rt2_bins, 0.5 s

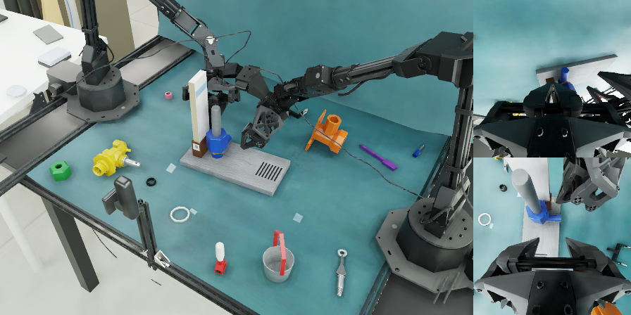R 39 -1 80, -11 58 -81, 98 19 0, 64. L 42 113 60, -37 -29 -88, 11 -96 26, 0. Camera -682 -439 796, 61 40 -69, 55 -84 0

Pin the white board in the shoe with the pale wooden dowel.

0 128 128 128 128 128 128 11 123 126 131 128 128 128 255
